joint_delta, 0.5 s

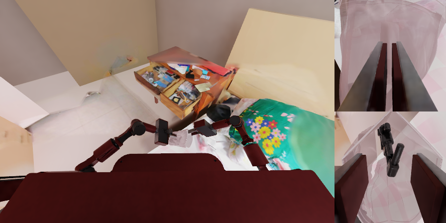R joints 123 -71 -109 -73 70 81 18, 487 -168 216, 12 72 -68, -4 -68 -73, 33. L joints -103 -95 140 -90 -39 59 47, 461 -47 219, 5 -79 -62, -100 0 -8, 3. Torso joints 39. Base. Camera 95 3 938, 63 0 -78, -1 -100 0

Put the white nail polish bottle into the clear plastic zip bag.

R589525485466455570534522 L500500500500500500500497 B500500501
